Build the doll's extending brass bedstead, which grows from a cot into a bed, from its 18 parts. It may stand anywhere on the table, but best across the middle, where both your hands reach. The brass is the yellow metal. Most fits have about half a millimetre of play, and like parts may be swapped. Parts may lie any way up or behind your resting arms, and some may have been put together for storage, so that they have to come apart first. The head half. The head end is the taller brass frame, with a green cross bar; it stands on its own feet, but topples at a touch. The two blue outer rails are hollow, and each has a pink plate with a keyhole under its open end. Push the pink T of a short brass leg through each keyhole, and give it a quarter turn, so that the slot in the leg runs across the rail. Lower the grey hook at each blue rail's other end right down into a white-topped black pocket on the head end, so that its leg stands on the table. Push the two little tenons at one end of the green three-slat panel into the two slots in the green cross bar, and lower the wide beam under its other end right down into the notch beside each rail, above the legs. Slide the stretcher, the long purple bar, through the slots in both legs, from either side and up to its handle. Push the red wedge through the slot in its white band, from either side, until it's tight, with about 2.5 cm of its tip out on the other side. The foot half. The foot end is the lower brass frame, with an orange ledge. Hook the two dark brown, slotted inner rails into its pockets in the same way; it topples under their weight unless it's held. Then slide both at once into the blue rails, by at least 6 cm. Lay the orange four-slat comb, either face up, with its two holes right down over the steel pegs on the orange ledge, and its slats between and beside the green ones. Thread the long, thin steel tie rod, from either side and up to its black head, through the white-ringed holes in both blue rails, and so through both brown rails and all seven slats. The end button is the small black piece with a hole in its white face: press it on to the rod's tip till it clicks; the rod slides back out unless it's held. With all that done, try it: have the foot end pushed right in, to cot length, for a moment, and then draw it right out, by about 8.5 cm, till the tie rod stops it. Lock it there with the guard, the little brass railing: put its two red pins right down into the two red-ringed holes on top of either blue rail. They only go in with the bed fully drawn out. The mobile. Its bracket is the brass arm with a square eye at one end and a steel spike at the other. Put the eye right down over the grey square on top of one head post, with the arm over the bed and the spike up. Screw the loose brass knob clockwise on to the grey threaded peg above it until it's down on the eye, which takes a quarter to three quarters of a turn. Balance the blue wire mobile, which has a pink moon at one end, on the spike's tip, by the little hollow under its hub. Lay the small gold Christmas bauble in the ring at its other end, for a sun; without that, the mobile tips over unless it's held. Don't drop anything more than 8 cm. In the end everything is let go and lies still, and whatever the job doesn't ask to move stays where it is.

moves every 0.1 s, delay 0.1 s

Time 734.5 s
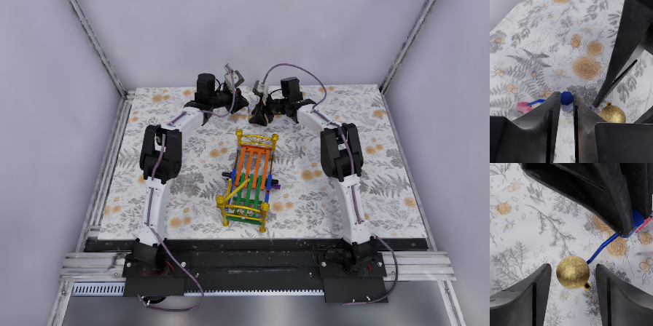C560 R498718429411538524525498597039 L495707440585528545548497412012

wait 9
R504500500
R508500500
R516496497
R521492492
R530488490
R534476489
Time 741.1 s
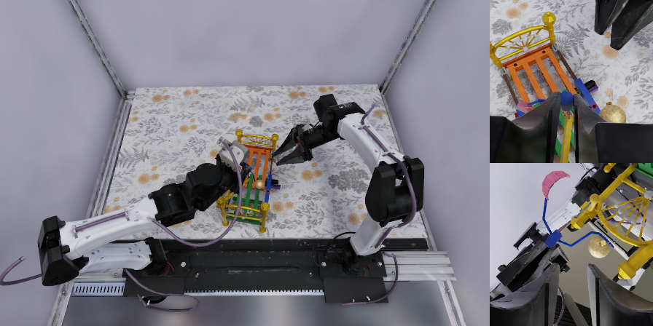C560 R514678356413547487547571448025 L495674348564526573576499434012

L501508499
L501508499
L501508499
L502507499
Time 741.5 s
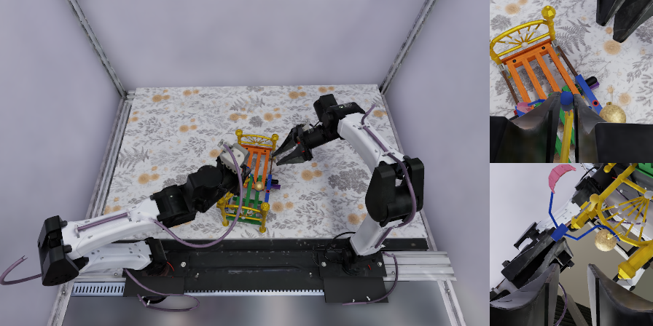C560 R514678356413547487547571448025 L495677348563527573576499434012

L502506500
L502504500
L502502500
hold
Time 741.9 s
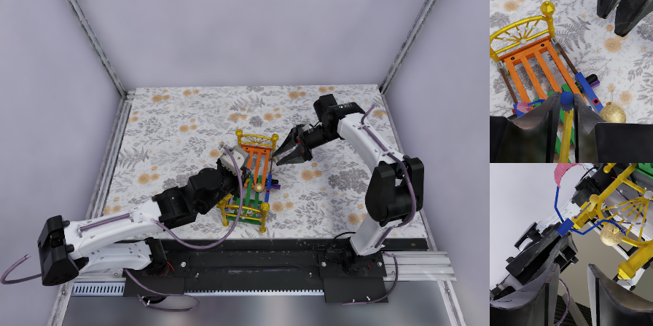C560 R514678356413547487547571448025 L495679348563526573576499434012

hold
hold
hold
hold
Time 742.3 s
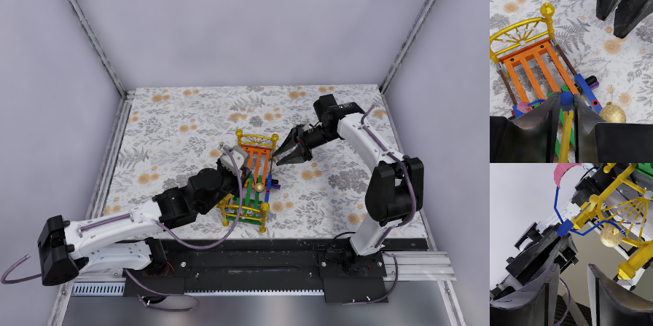C560 R514678357413547487547571448025 L495678348564525573575499434012

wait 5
L500501499
L500502499
L500503499
L499504500
L500503500
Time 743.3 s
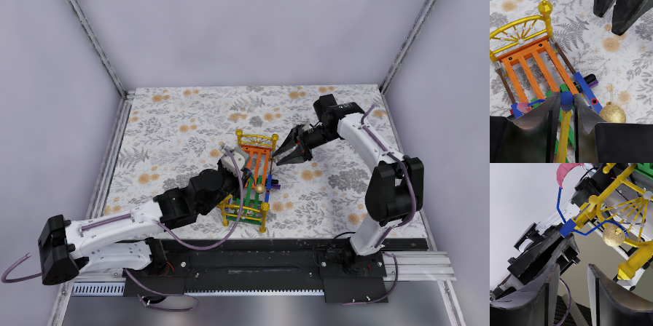C560 R514678357413548487547571448025 L495680348564526572575499434012

L500502500
L500502501
L500502501
L500503500
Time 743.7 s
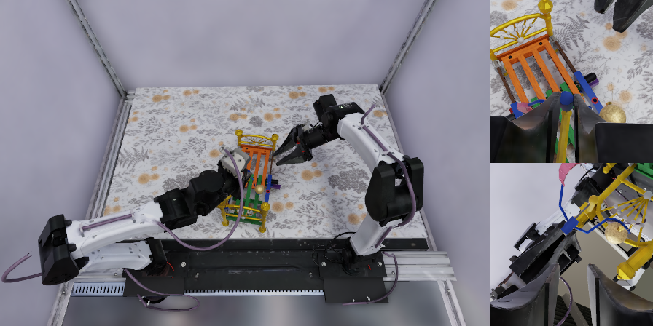C560 R514678357413548487547571448025 L495680348564526573575499434012

L500503500
L500502500
L500502500
L500502500
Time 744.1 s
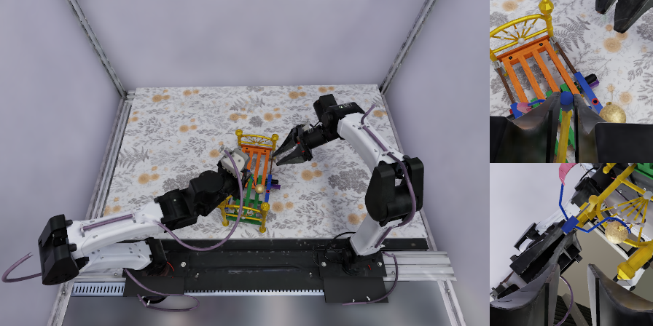C560 R514678357413548487547571448025 L495680348564525573576499435012

L500502500
L500502500
L500502500
L500502499
hold
L500502499
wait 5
L500502500500500500505
hold
hold
hold
hold
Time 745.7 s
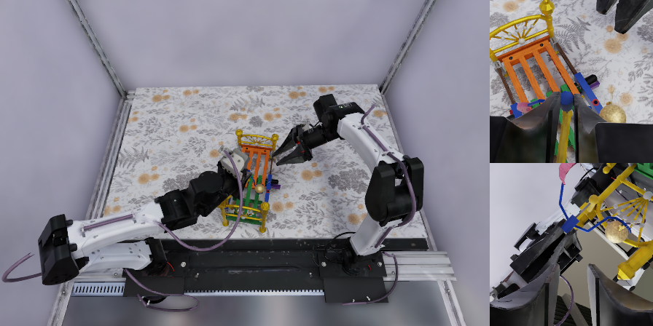C560 R514678357413548487547571448025 L495680348563525573576499435012

L500501500500500501508
hold
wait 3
L500501500500500501509
hold
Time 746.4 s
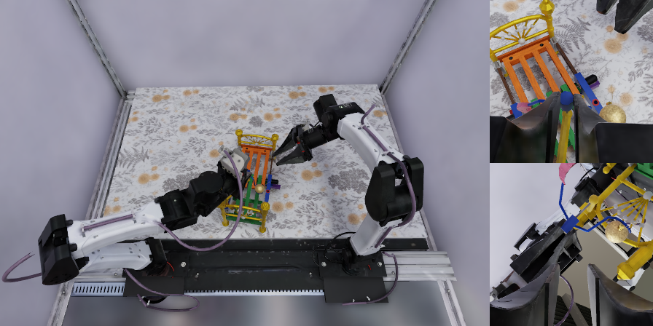C560 R514678357413548487547571448025 L495681348563525573576499435012

hold
hold
hold
L500500499500501500514
hold
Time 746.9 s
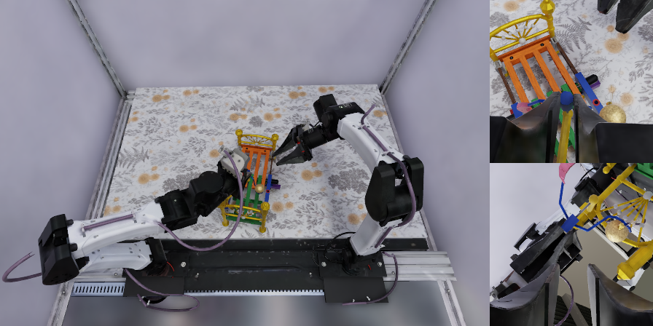C560 R514678357413548487547571448025 L495681348563526573576499435020

L500500499500501500496
L500496500500500499488
L499496501501500499490
L499496501
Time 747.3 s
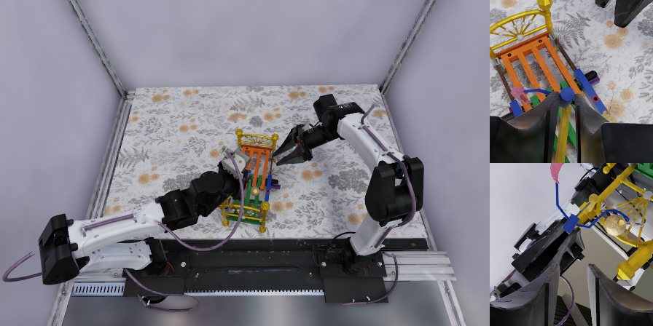C560 R514678357413548487547571448025 L495682348563526573575500434015

L499496501
L500496501
L500496501
L500496500
L500496500
L500496500
L500496501
L500496501
L500497500
L500497500
L500497500
L500498501
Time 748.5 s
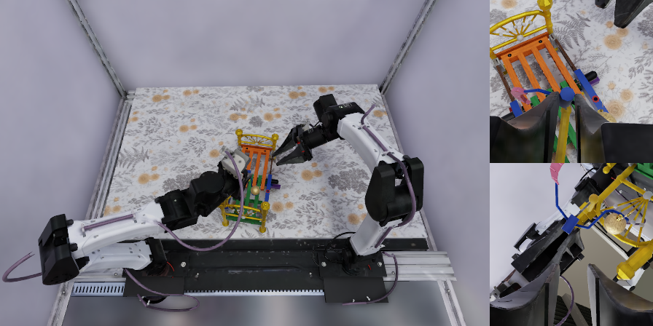C560 R514678357413548487547571448025 L495681348564526573575500434015

L501498500500500499507
L501499500500500499507
L501499500500500499506
hold
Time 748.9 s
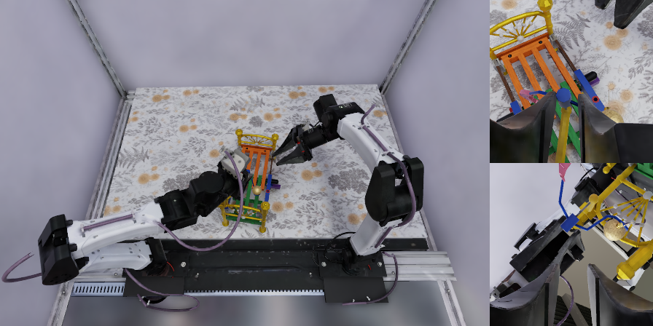C560 R514678357413548487547571448025 L495681348564526573575500434021

hold
hold
L500499500500500500509
L500500500500500500509
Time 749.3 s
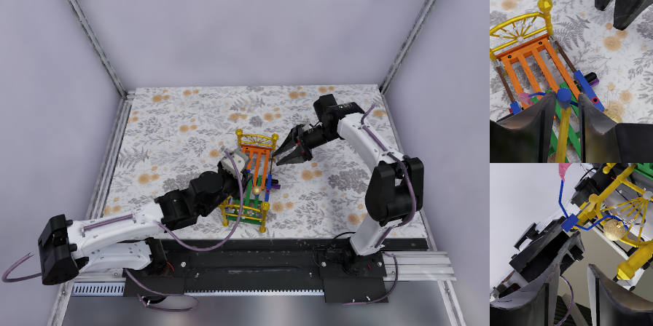C560 R514678357413548487547571448025 L495681348564525573575499434023

L500500500500500500507
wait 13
R502500501 L500499499
R504500503 L499499498
R509500507 L497496496
R513499511 L495494495
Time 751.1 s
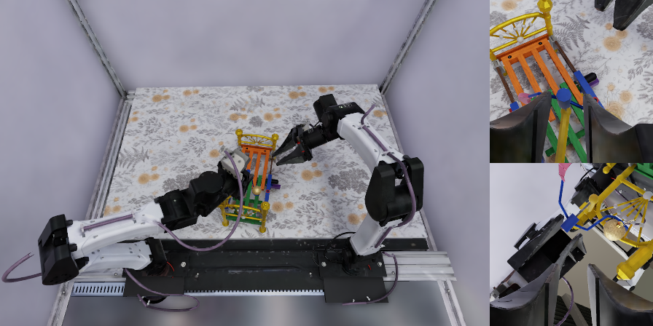C560 R514678357413548487547571448025 L495681348564525573575499434029

R516499513 L493491492
R519499513 L492491491
R519499510 L489487489
R519498508 L487483489499498502500
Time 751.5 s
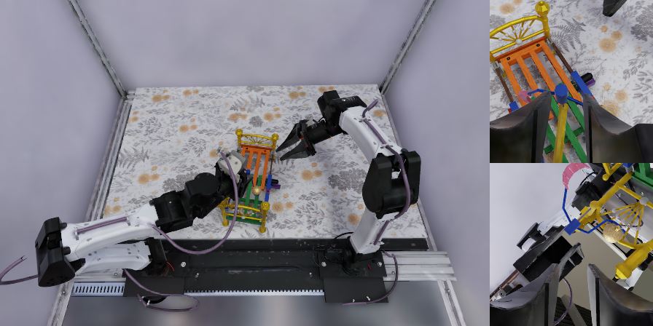C560 R519679363413548488547572448025 L494678344566524571574499432029

R515498505 L486475489499498501500
R512498502 L486470490499497501500
R507498498 L486472491498497501500
R505498497 L487478493498497502500
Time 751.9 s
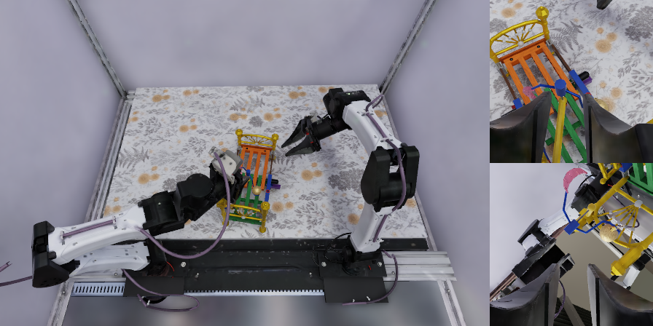C560 R522679364413548487547572449025 L492669341567522571573498432029

R504498498 L488484495498497503500
R503498499 L490492497498497504500
R503498500 L492492498498497503500
R503498500 L493492499498497502500
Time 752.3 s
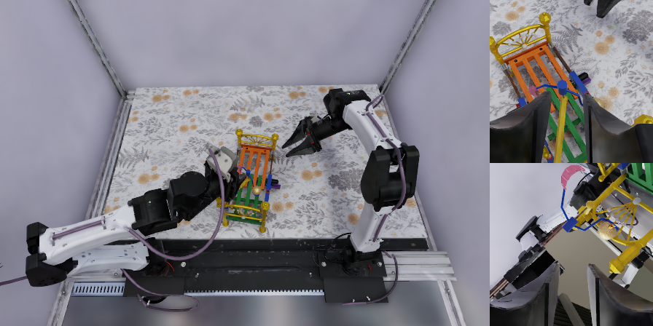C560 R522678364413548487548572449025 L490666340566524571573499432029

R503498500 L493490499498497502500
R502499500 L494488499499497501500
L494488498
L495492499
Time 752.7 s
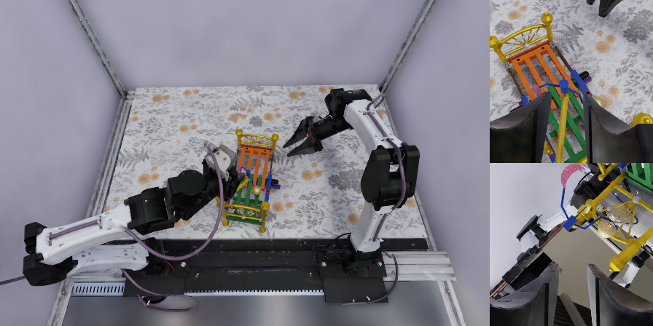C560 R523678364413548487547571449025 L489663339566524571574499432029

L495493500499498501500
L495493500
L495494500
L496494501
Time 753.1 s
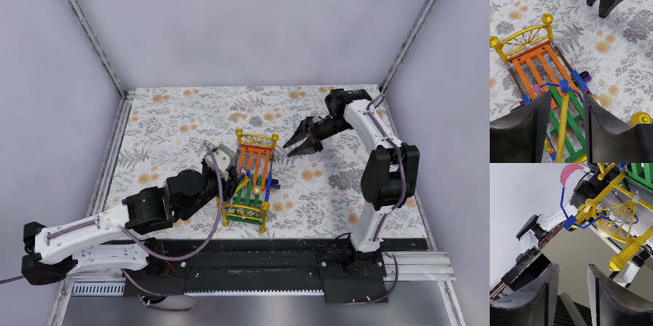C560 R523678364413548486548571449025 L489662339566525571574499432029

L496495501
L496495501
L497495501
L497495501
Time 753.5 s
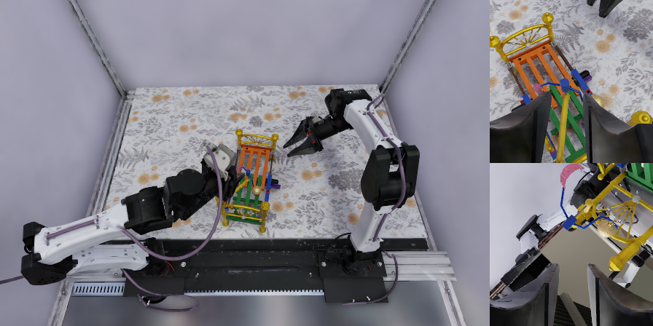C560 R523678364413548486548571449025 L488661339565525572574499433029

L498498501
L498501501
L499502501
L500502500
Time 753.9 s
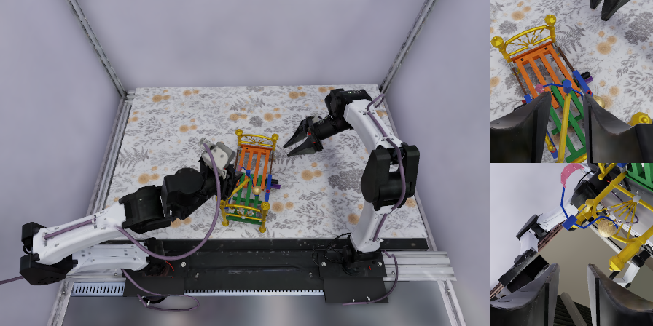C560 R523678364413548486547572449025 L488661339564525572575499434029

hold
hold
hold
hold
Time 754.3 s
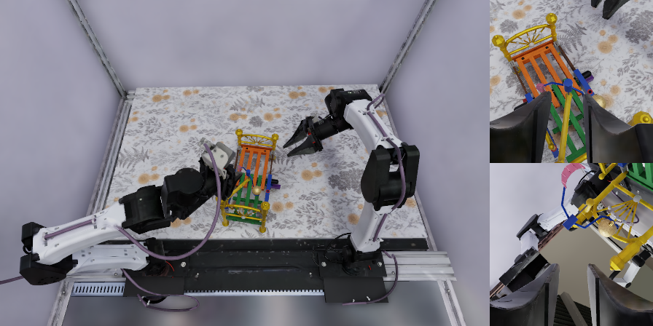C560 R523678364413548486547572449025 L487661339564525572575499434029

hold
hold
hold
hold
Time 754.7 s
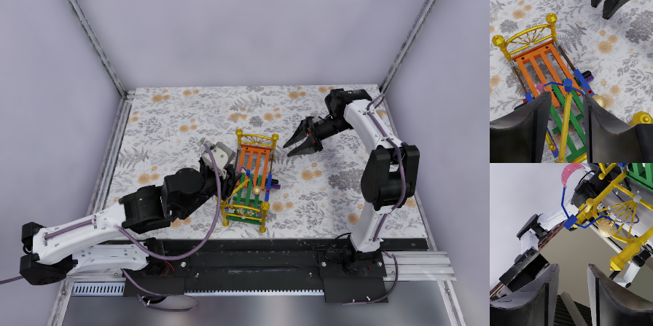C560 R523678364413548486547572449025 L487661339564525572575499434029

hold
hold
hold
hold
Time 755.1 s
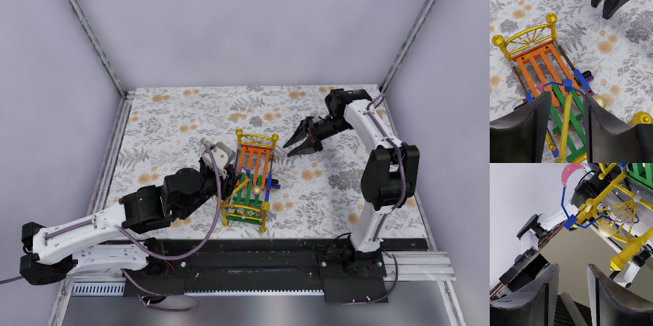C560 R523678364413548486547572449025 L487661339564525572575499434029

done
